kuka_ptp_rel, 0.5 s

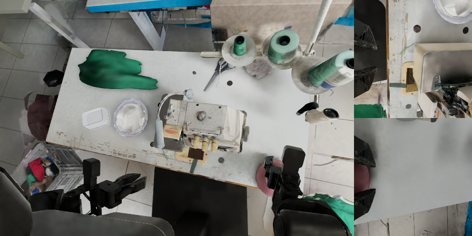R joints 48 -22 -8 -116 -38 36 -18, 168 -373 34, 43 -14 -89, -22 -97 4, 41. L joints 55 54 -21 -141 59 24 32, 82 113 143, 32 -38 -87, -17 -92 34, 31. Camera 154 -211 858, 20 26 -94, 5 -96 -26

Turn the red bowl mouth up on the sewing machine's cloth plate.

R: PTP_REL {A1 2.10, A2 -1.10, A3 0.33, A4 0.07, A5 -1.40, A6 -2.68, A7 0.35}
R: GRIP(40.1)
L: GRIP(32.2)
